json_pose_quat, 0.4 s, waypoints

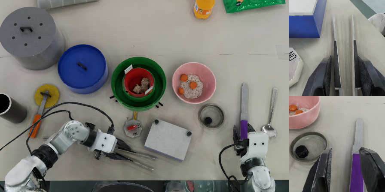R 286 -278 63, 91 16 -37, 18 -98 2, 33. L 185 50 11, -22 -86 -46, -97 25 0, 28. Camera 93 -16 923, 29 3 -96, 10 -99 0
{"right": {"position": [0.286, -0.278, 0.063], "rotation": [0.043, -0.824, -0.082, -0.558], "gripper": 0.033}, "left": {"position": [0.185, 0.050, 0.011], "rotation": [0.410, 0.523, -0.675, 0.320], "gripper": 0.028}}

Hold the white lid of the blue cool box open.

{"right": {"position": [0.269, -0.226, 0.074], "rotation": [0.163, -0.795, -0.276, -0.515], "gripper": 0.034}, "left": {"gripper": 0.026}}
